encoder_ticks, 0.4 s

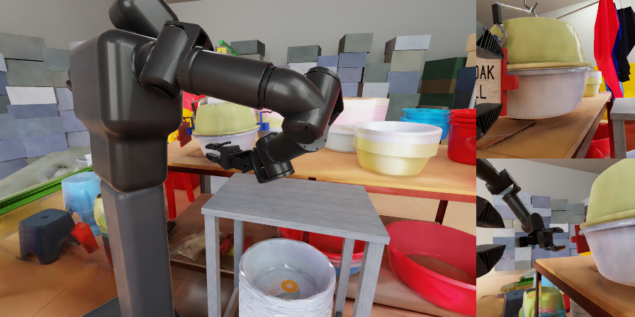R joints -64 -65 102 -118 -133 24 31, 271 -3 135, 1 100 -1, 0 -1 -100, 19. L joints -48 95 -98 -84 -45 -27 75, 329 434 116, 71 -70 3, 9 4 -100, 54. Camera -275 -706 360, 68 68 -28, 71 -71 0
1323,1305,3207,702,539,2324,2404,19,1499,3127,928,1097,1533,1745,2898,54

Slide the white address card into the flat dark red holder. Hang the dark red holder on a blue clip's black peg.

1323,1305,3207,702,539,2324,2404,20,1503,3131,924,1107,1527,1739,2912,55
